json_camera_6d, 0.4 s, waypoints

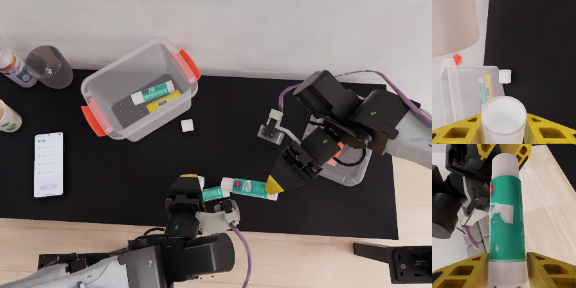R 105 79 572, -70 68 20, 32 5 95, 29. L -45 82 637, 15 -66 74, 11 75 65, 27. Camera 771, 0 -23 -97
{"right": {"position": [0.105, 0.079, 0.572], "rotation": [-0.633, -0.732, 0.251, 0.320, 0.047, 0.946], "gripper": 0.029}, "left": {"position": [-0.045, 0.082, 0.637], "rotation": [0.983, 0.013, -0.183, 0.111, 0.750, 0.652], "gripper": 0.027}}

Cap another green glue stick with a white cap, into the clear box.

{"right": {"position": [0.092, 0.077, 0.584], "rotation": [-0.627, -0.732, 0.267, 0.353, 0.039, 0.935], "gripper": 0.000}, "left": {"position": [-0.035, 0.079, 0.624], "rotation": [0.978, -0.016, -0.210, 0.155, 0.733, 0.662], "gripper": 0.000}}
